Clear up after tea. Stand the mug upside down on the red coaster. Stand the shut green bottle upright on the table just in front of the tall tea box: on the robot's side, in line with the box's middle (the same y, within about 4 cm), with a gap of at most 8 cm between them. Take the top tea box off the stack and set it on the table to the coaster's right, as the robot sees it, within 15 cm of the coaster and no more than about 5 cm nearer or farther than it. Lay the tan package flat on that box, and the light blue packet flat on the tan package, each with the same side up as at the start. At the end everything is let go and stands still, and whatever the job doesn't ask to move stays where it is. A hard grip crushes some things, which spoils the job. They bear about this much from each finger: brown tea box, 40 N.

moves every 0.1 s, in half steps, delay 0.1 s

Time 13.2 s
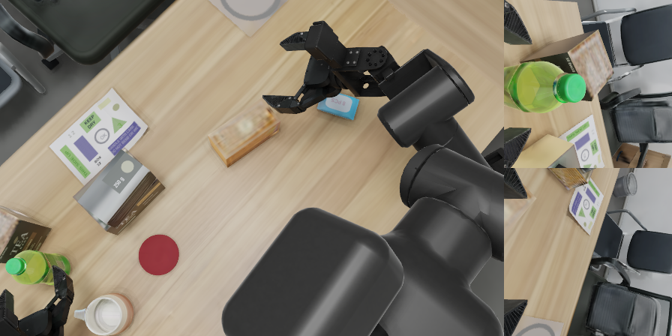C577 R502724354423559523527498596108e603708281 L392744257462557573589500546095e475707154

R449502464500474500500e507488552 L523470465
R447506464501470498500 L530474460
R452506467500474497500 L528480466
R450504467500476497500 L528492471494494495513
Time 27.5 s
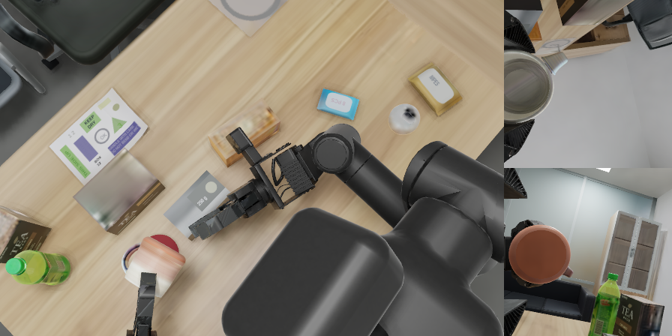C577 R465726273418486445476596512108e584717271 L452726262507490599523403488079e499700144

R503506497
hold
hold
hold
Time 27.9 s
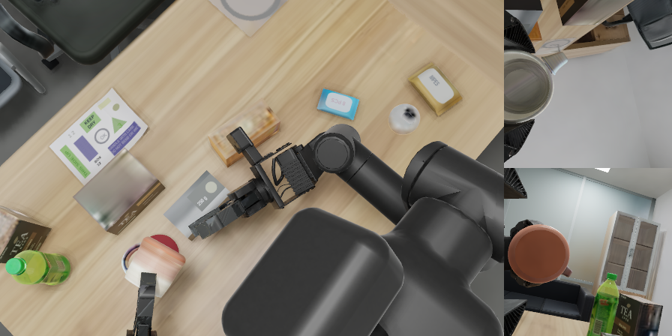C577 R466727272418487445477597512108e585717272 L452726262507490599523403488079e499700144

hold
R478496482
R460496470
R458490469
R468492476e498502519
R471494482e504500529
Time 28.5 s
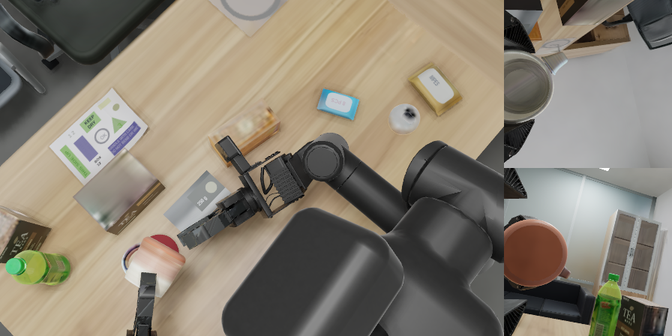C577 R459726267418487445477597512108e581717270 L452726262507490599523403488079e499700144

R480502481
R481496485
R485494490e502500523
R486496491e510498532
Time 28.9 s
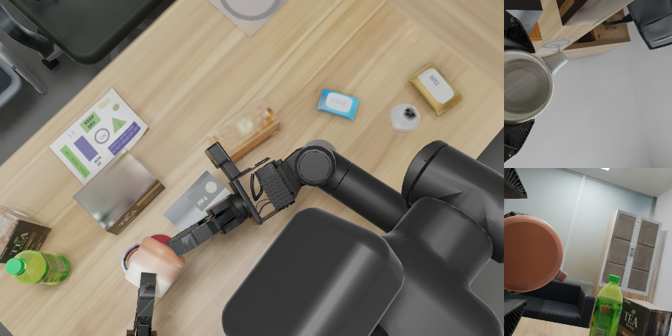C577 R455725264418487445477597511108e581718273 L452726262507490599523403488079e499700144

R492504491
R490500490
R489498494
R488496493e508498535
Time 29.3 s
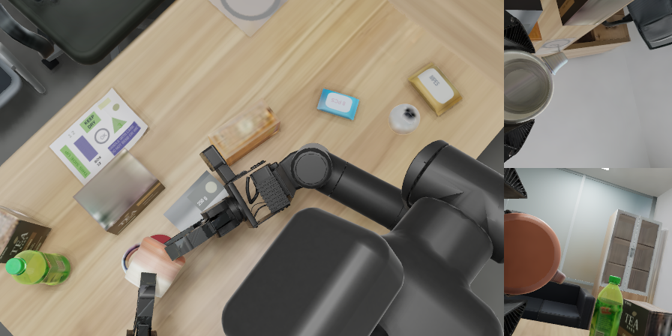C577 R453725263418487444477597512108e582717277 L452726262507490599523403488079e499700144

R493498497e513496544
R502506494501498498460
R500502497501498498460
R500500500500500500460
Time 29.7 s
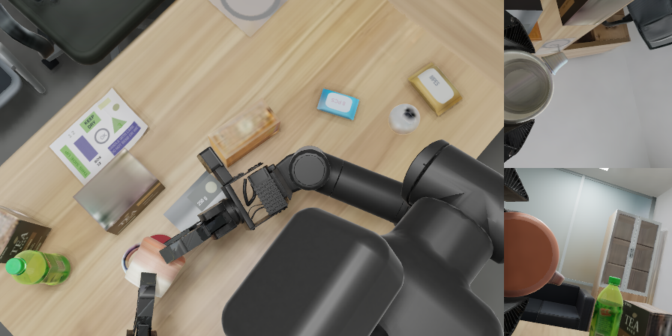C577 R452725262418487445477597511095e584717282 L452726262507490599523403488079e499700144

R500500500500500500460
R500500500500500500460
R500500500500500500460
R500500500500500500460
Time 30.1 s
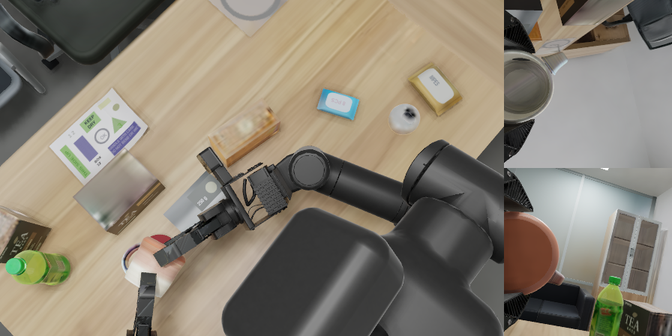C577 R452725262418487445477597511087e583717282 L452726262507490599523403488079e498700144

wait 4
L500500500500500500530
L500500500500500500530
L500500500500500500527
R500496500 L500502500500500500515
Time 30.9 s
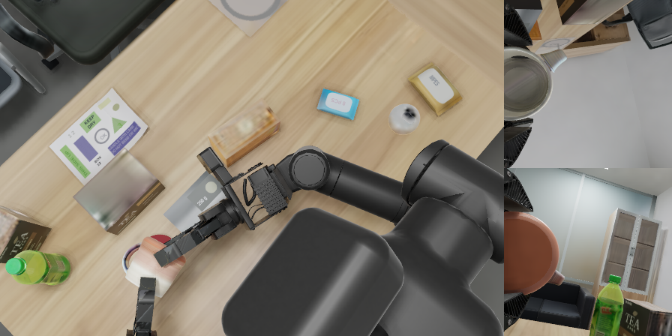C577 R452726262418487445477597512087e584717282 L452725262507489599523403488099e498700144

R500496500
hold
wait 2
R503508515506498499490 L498504470
R508516532511498496490 L495506442
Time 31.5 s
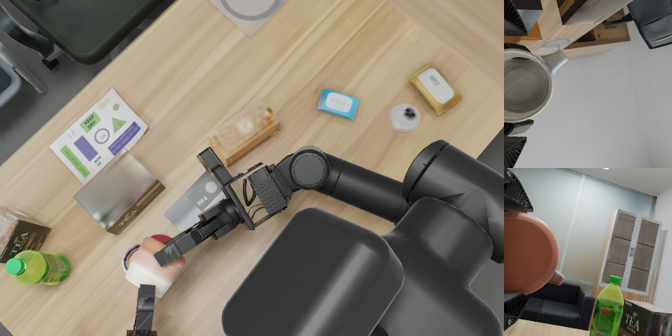C577 R452726262418487444477597512087e583717283 L452725261507489599523403487109e499699143

R500524531523496493490 L487514427
R493524515531492494490e492492558 L482514426
R492512504523492498490e494494549 L486510447
R492514501524492496490 L481508451
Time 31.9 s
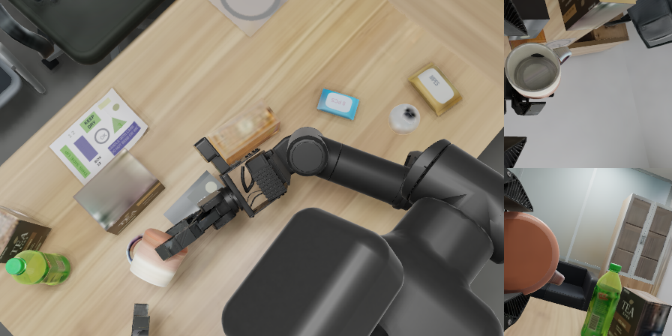C577 R452730266420500440480595526087e583716290 L450726249507488599523404487109e498694138

R490522500531492494490 L474506440
R490512502524494496490 L478508451
R490514500525492495490 L491506480
R489524501535490492490 L499502494
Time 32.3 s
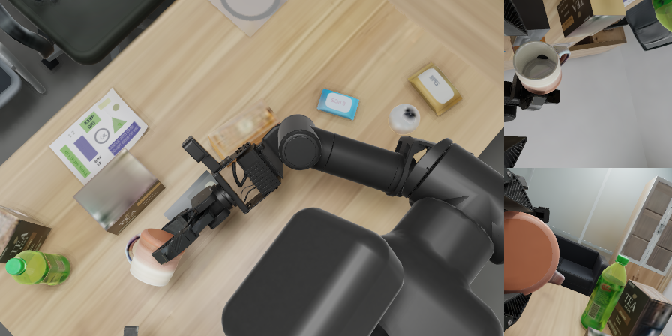C577 R451734266423514437483590541087e580715296 L446727240507489599523404488109e496691135

R485522503538490495490
R485520503538490495490
R484524500538488492490
R483522502538488492490
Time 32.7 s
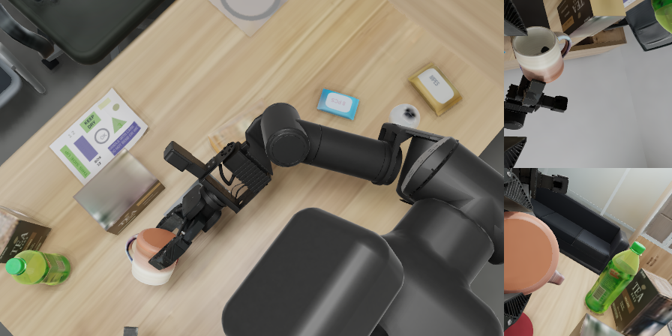C577 R449741266430535439484577562087e573715302 L446727239507489599523403488109e496690135

R483520502538490495490
R483518499538488495490
R484520497536488493490
R482518500538488495490
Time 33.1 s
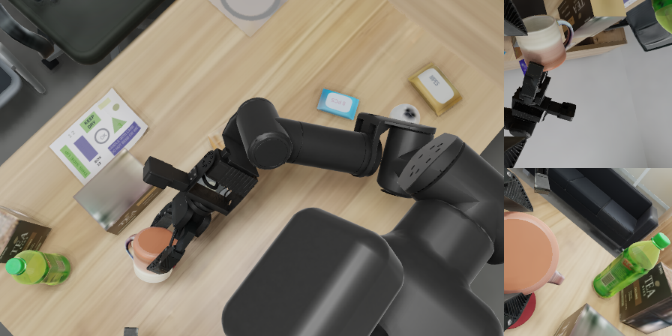C577 R447747267437556446483558580087e564714306 L446728239507489599523403488109e496690134

R484522500538490495490e449484528
R484522500536490493490e445480530
R490528502538488492490
R489526504539488493490
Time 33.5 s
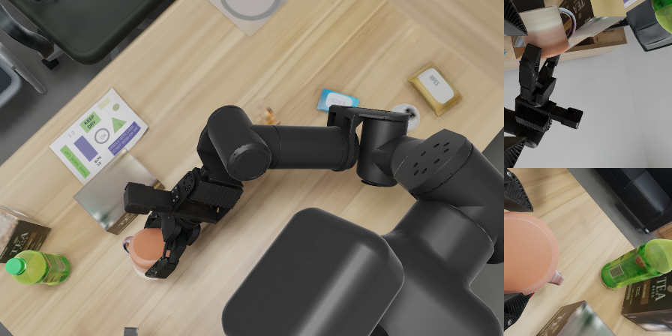C577 R445752267445572459479536591087e554711310 L446728239507489599523403488109e496690134

R490510497521492496490
R491510498518494497490e468482518
R493518505524496496490e465480521
R495518506525494495490
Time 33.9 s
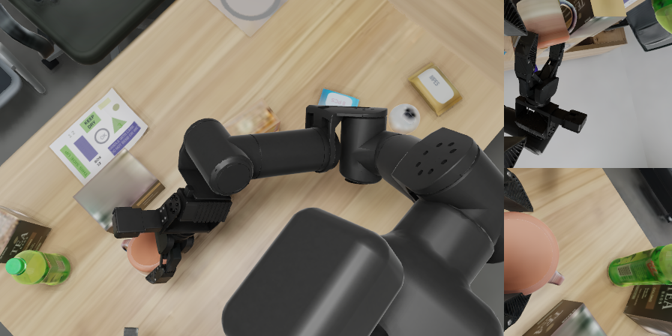C577 R444756267450581470475520595087e546709311 L446728239507489599523403488109e496690134

R495508503514496499490
R493504499510496500490e480484515
R496510505514498499490e476480520
R497514510518496497490
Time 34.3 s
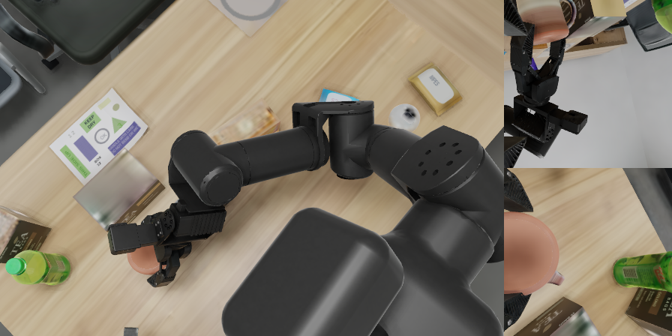C577 R444758267452585477472511596087e541706313 L446728239507489599523403488109e496690134

R497512507517496495490
R495508503515496497490
R494504501508498499490e482486509
R496502502e490486515
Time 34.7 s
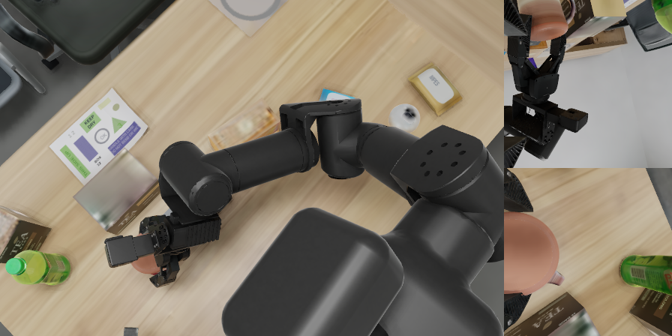C577 R444761267455588484470502595087e536705313 L446728239507489599523403488109e496690134

R497502510
R498500509
R498500506
R497500507
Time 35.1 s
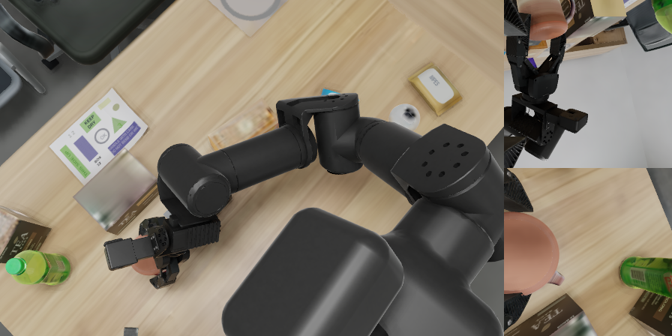C577 R444761267455588485469501595087e536703314 L446728239507489599523403488109e496690134

R498500506
hold
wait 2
R499514502
R499526502
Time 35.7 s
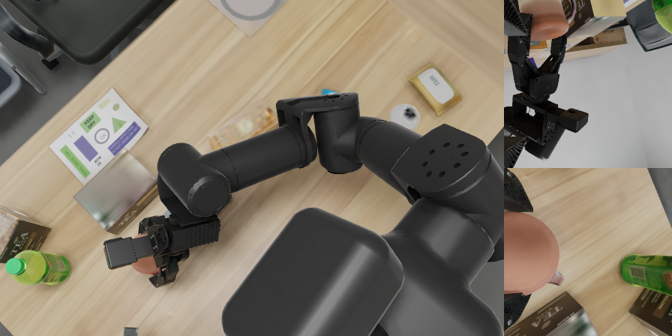C577 R443761268455588485470500595087e536703314 L446728239507489599523403488109e496690134

R503528500
R504522498e497484523
R503516500e494480526
R502514507
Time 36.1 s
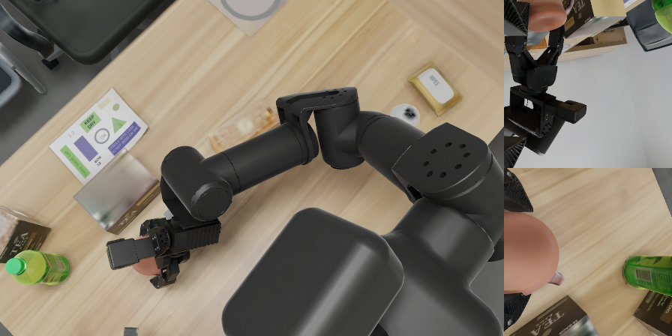C577 R443766267455588485470501595087e536702316 L446728239507489599523403488109e496690134

R502508501503500500520
R501504498500500500520
R501502496500498500518
R503502497500498500510
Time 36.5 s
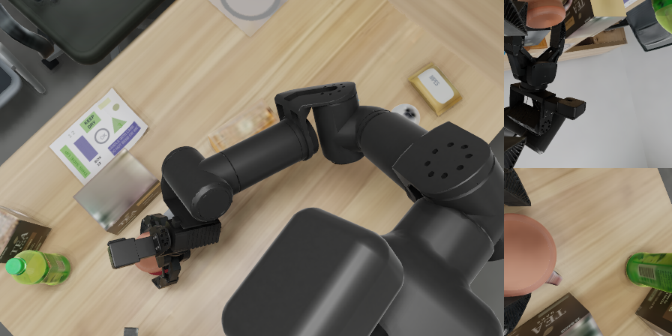C577 R443767268455588486470500595100e536701318 L446728239507489599523403488109e496690134

R504502498
R504502498
R503502500
hold
R517466504
R532430511
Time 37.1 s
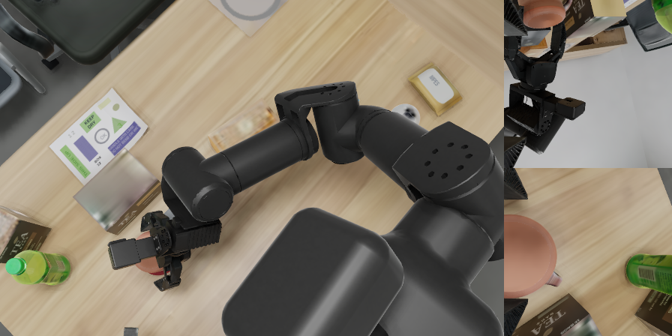C577 R444766268455588486469500595107e536700319 L446728239507489599523403488109e496690134

R538414539
R548420562e540460568
R544440569e542450575
R535456567
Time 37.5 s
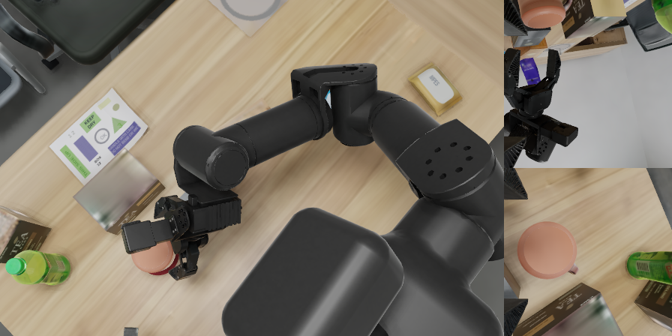C577 R454751275455588484469501595107e542697326 L446728239507489599523403488109e496690134

R536464557
R523472542
R521472540e527458540
R530466545e536448545
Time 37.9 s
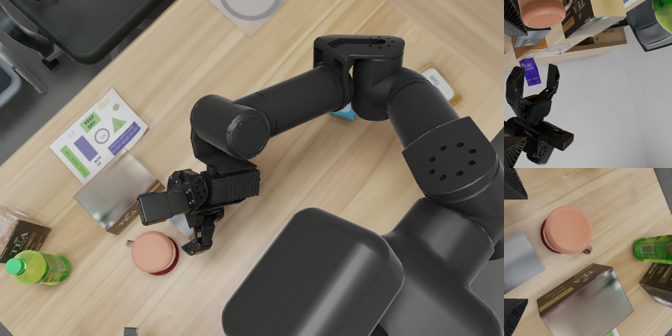C577 R460745284455588485469501595107e550690335 L446728239507489599523403488109e496690134

R535462562
R523472542
R521472540
R530466545e543452530
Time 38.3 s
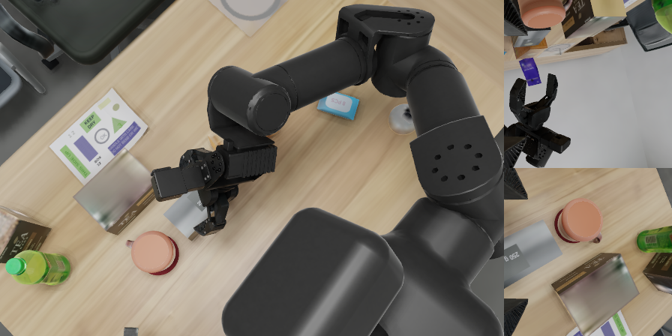C577 R467739293455588485469501595107e558682342 L446728239507489599523403488109e496690134

R531462556e550444530
R523472545
R518476535
R519478531
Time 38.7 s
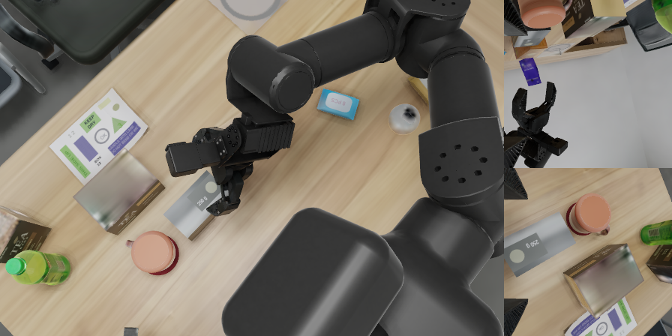C577 R473733301455588485469501595107e566674346 L446728239507489599523403488109e496690134

R516478531
R511482524e522468510
R509484520e518468510
R509488518
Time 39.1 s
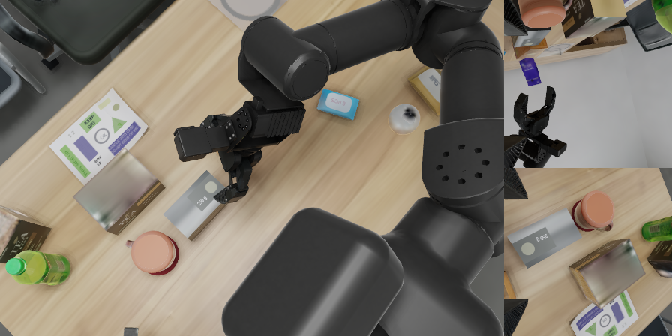C577 R476730306455588485469501595107e571669348 L446728239507489599523403488109e496690134

R507492513
R504492511
R504490511
R504490511
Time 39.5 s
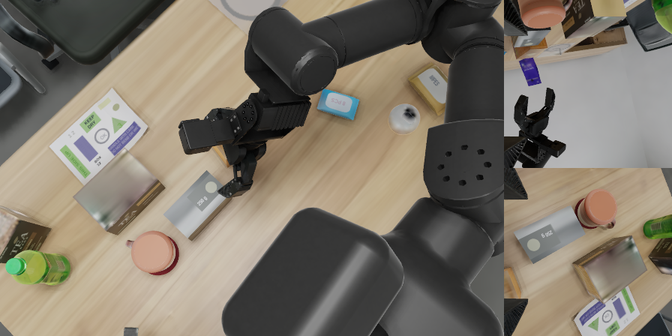C577 R478729308455588485469501595107e574666348 L446728239507489599523403488109e496690134

R504492511e509478505
R502494507e506478505
R501496506
hold
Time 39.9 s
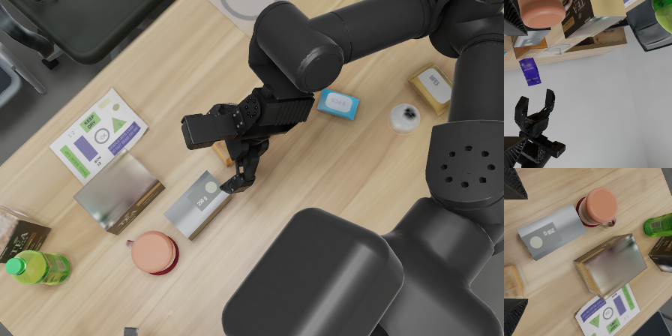C577 R478727310455588485470500595107e576663349 L446728239507489599523403488109e496690134

hold
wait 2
R505504507500504497500e503498500
R517518524499510494500e518490500
R534536551496518492500e541480497
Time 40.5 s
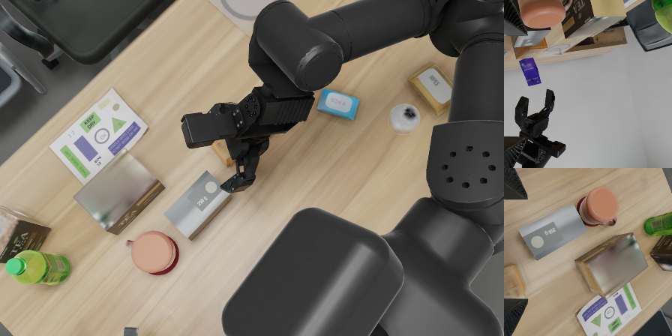C577 R479728311456588486471501596107e577662349 L446728239507489599523403488109e496690134

R558552578496526489500e563470492
R581564600497536485500e578460486
R608574614495544483500e587454478
R634574630495548483500e599448464
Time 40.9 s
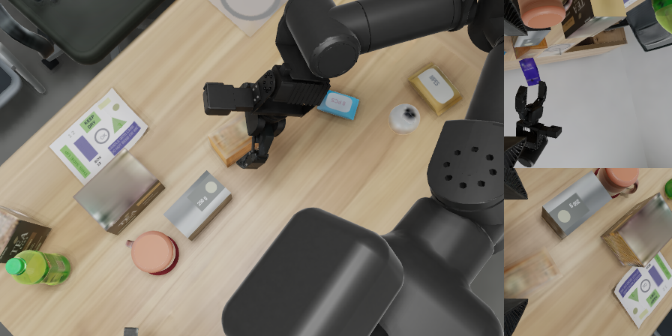C577 R491739327460591492492505600107e590656346 L446728239507489599523403488109e496690134

R663570635497552485500e604444451
R686562633500556487500e607440438
R712554620500558490500e604440422
R729544601502558491500e599442410
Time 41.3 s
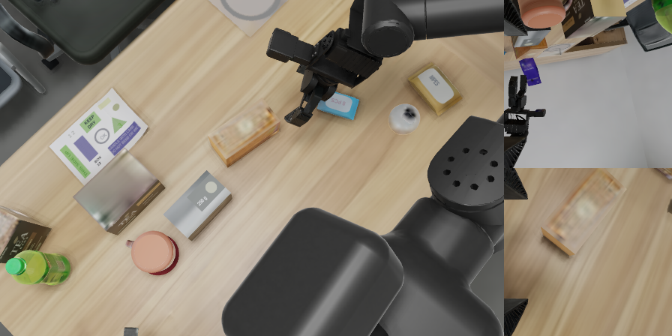C577 R524752354467594504529506595107e610645336 L446728239507489599523403488109e496690134

R738532578503556493500e589446400
R734520548504552495500e577452395
R727512522504548498500e564458392
R707506498506542499500e552464395
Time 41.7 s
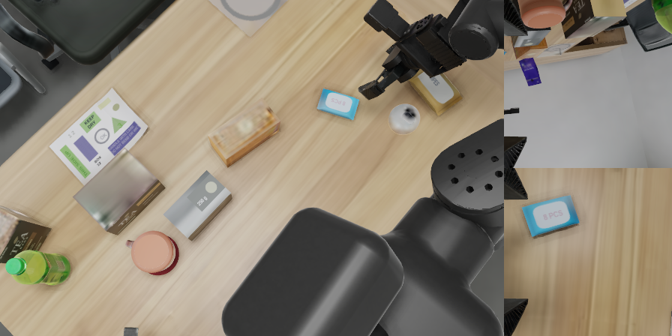C577 R570757368474595518563503578107e627634317 L446728239507489599523403488109e496690134

R677502482506536499500e538472405
R641500473503530500500e526480421
R601498474503522500500e517486441
R558498483503512500500e508492465
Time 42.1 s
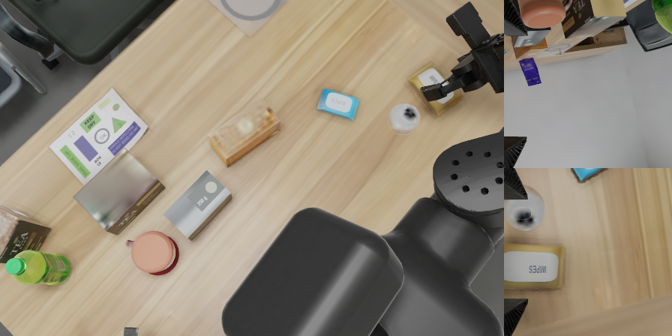C577 R603757365479594526579501561107e635629299 L446728239507489599523403488109e496690134

R522500492e504496485
hold
hold
hold
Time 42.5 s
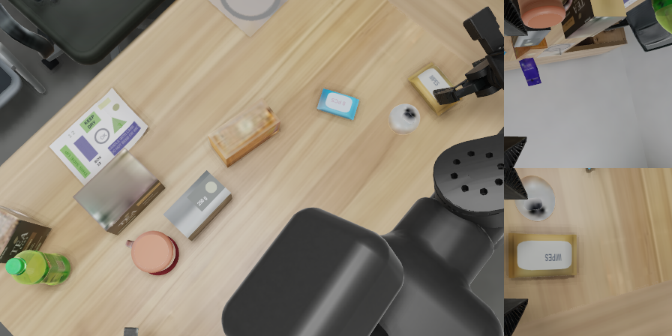C577 R608757364480594528581500558107e636628296 L446728239507489599523403488109e496690134

hold
R498522506
R496544512
R491556511
R490556512
R491556511
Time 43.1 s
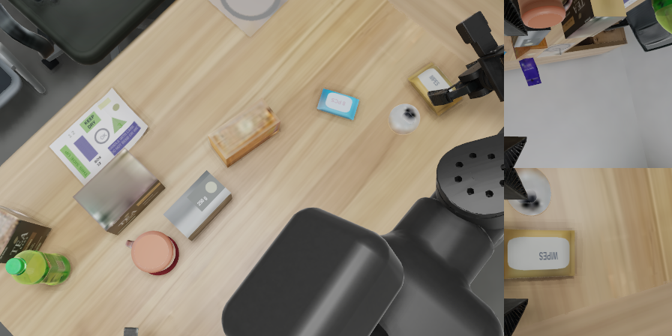C577 R607765366480594528581500558107e635634301 L446728239507489599523403488109e496690134

R490558512
R492548509
R494536508
R498524506
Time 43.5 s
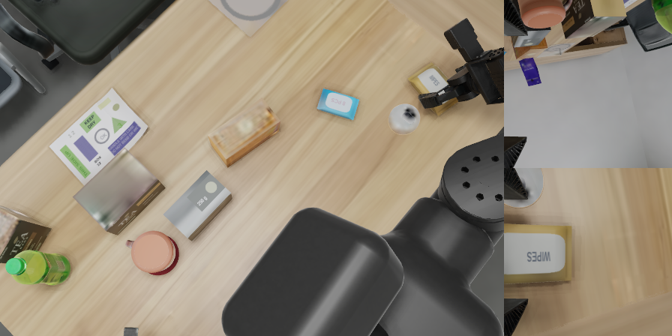C577 R606775368480594528581500558107e633640307 L446728239507489599523403488109e496690134

R497516503
R497508500500500500460
R497504500500500500460
R497500500500500500460
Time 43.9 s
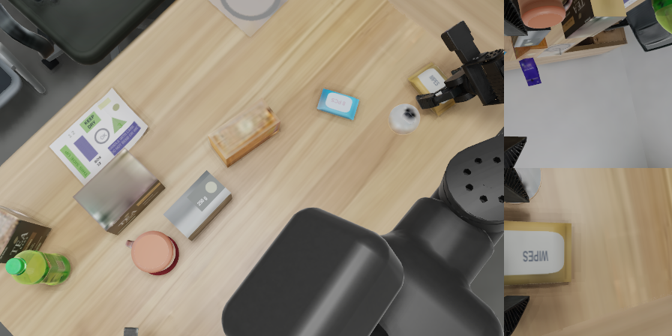C577 R606778369480594528581500558094e632642309 L446728239507489599523403488109e496690134

R499500502500500500460
R499500502500500500460
R498500499500500500460
R498500499500500500460
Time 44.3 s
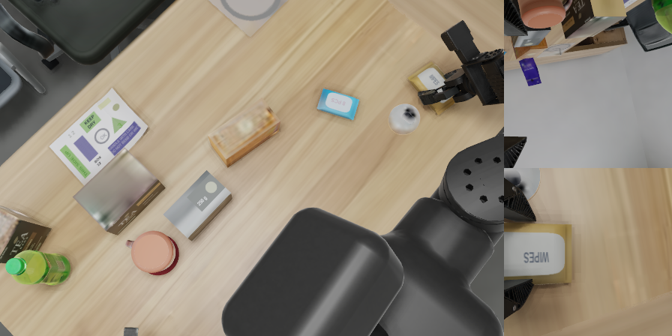C577 R606778369480594528581500558068e632642310 L446728239507489599523403488109e496690134

R500500500500500500460
R500496500
R500492500
R496458499
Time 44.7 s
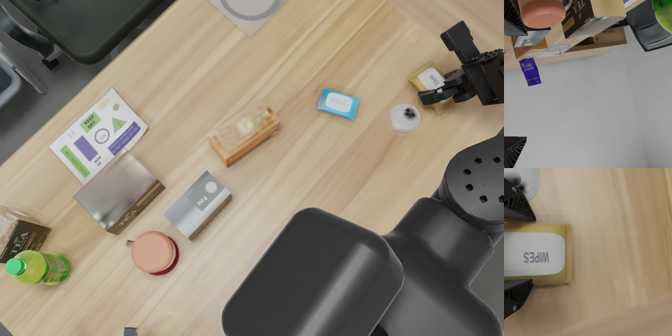C577 R606778369480594528581500558068e633641309 L446728239507489599523403488109e496690134

R493424497500498500490
R478400492502492501490
R464390487502486501490
R458388482503482500490
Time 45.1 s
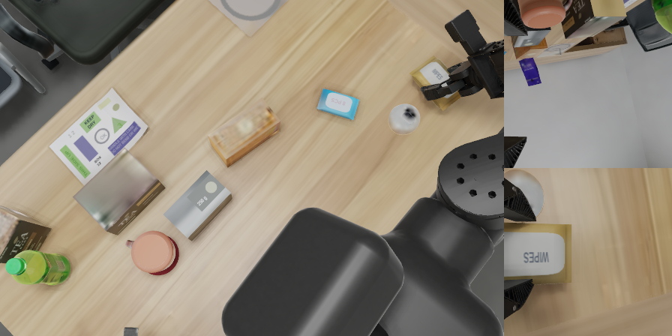C577 R601760366478594526578502562068e634631301 L446728239507489599523403488109e496690134

R457388483503482500490
R457390480501484498490
R455390482501484498490
R474434491503490500490
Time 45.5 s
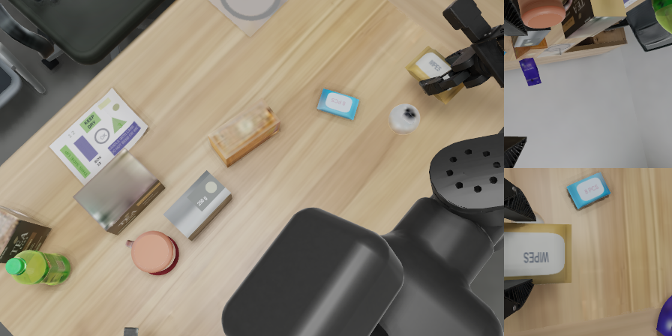C577 R593741361475594523571502570068e634621293 L446728239507489599523403488109e496690134

R496476502
R503496500
hold
hold
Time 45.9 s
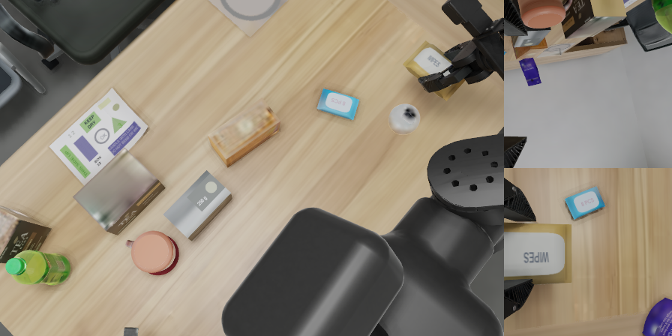C577 R591736361475594523569501572068e634617290 L446728239507489599523403488109e496690134

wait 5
R490504500500498500490e499504507
R457510496496490502490e500514526
R410520487492482504490e498528553
R368524478491472505490e494542575
R340522463489464507490e484552593
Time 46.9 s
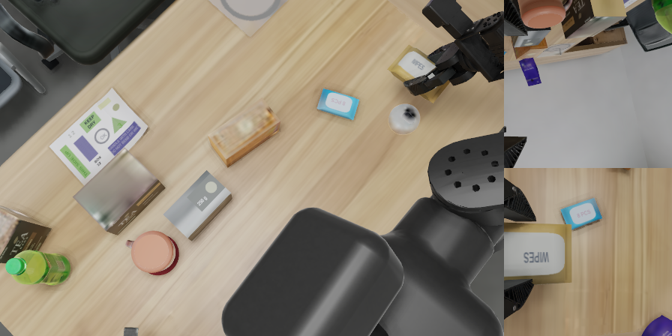C577 R580738359473594518563503578068e633621297 L446728239507489599523403488109e496690134

R320514449489456507490e471560605
R312504430491448505490e456566614
R314492416496444505490e441566614
R324480403499440504490e425562612
